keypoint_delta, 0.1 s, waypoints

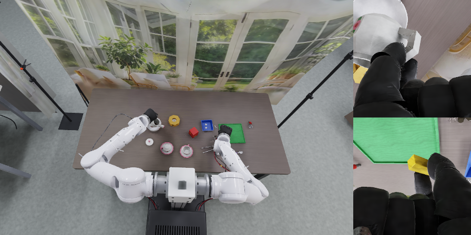R 372 1312 618, -26 87 43, -69 15 -71, 9, tips 17 -131 191, 17 -154 185, -3 -123 118, 10 -123 107, 24 -121 99. L -159 1234 683, 1 99 12, 28 -12 95, 8, tips -13 131 192, -16 149 189, -28 122 116, -12 121 111, 6 120 103. Camera 1408, 2 87 49, 100 -2 0

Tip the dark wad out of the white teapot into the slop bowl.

R561514503494495505502489523t499499500i500499501 L514486501455493514457491530t500500500i500500500
